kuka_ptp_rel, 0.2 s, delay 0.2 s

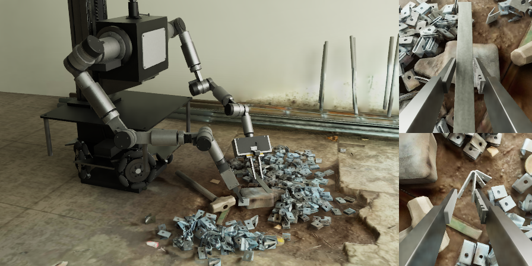R joints 129 -87 -112 -55 22 65 -14, 521 -167 78, 40 22 -89, 49 -87 0, 24. L joints -115 -99 137 -54 -23 39 17, 546 33 83, 37 -51 -77, -81 -58 0, 24. Camera 906 -1674 910, -32 88 -34, 94 35 0

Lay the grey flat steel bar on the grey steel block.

R: GRIP(0.0)
L: PTP_REL {A1 -0.91, A2 -1.54, A3 -0.43, A4 6.44, A5 -2.53, A6 -3.91, A7 3.46}
L: GRIP(0.0)
